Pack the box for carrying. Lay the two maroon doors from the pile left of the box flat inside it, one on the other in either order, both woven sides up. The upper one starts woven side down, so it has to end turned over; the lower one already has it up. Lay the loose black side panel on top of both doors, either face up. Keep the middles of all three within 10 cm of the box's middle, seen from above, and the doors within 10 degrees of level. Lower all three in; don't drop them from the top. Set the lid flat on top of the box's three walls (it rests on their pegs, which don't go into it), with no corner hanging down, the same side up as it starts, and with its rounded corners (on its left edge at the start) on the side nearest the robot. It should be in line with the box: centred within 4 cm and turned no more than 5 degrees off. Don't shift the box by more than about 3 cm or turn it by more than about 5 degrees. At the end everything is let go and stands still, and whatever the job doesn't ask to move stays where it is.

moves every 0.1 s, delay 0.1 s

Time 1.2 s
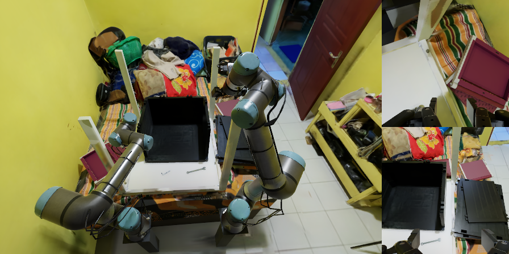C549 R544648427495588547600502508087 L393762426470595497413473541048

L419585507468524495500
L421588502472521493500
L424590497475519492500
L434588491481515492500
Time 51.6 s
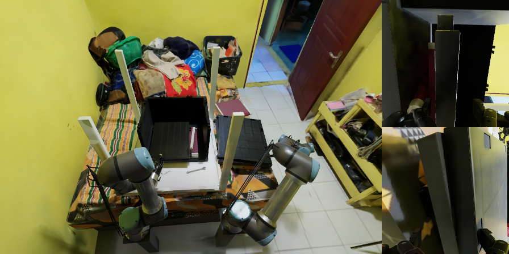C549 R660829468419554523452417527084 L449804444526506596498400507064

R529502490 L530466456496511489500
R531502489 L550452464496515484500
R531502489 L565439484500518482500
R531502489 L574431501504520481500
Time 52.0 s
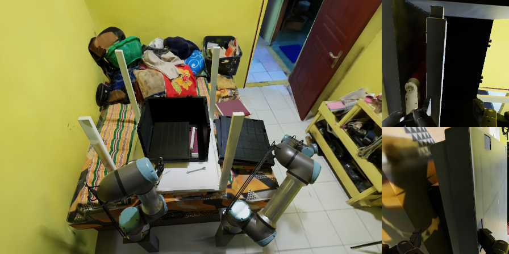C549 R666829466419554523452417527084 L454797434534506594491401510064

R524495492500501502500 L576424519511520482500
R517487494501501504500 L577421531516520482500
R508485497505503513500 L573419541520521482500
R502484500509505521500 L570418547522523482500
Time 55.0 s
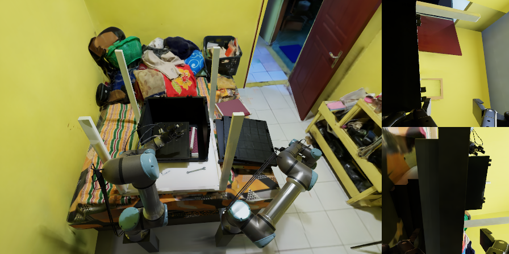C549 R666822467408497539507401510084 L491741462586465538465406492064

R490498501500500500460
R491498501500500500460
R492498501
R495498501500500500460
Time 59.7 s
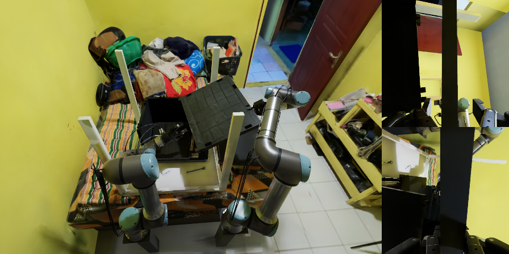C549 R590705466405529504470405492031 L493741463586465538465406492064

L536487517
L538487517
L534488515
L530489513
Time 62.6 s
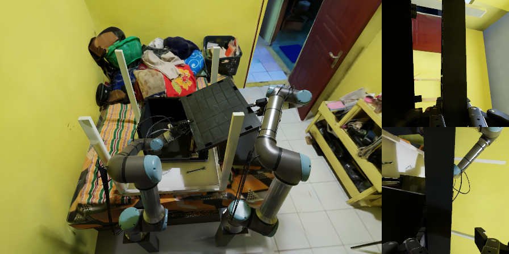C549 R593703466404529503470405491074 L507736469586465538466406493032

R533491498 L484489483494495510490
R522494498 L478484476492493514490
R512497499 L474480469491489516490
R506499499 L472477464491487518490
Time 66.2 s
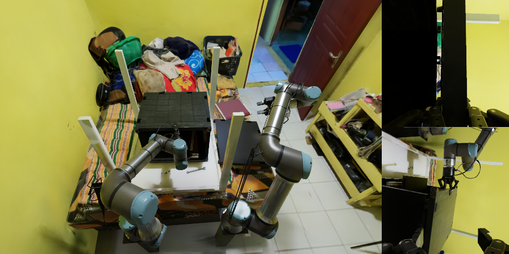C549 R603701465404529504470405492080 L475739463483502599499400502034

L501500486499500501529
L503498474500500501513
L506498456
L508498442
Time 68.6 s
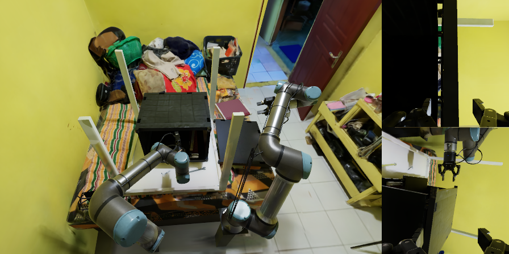C549 R603701465404529503470405492080 L478738442484502599500400502064

hold
hold
hold
hold
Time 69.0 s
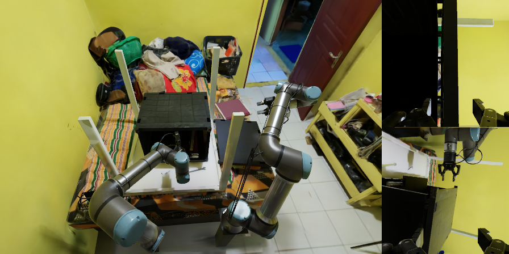C549 R603701465404529503470405492080 L479738442484502599500400502064

done
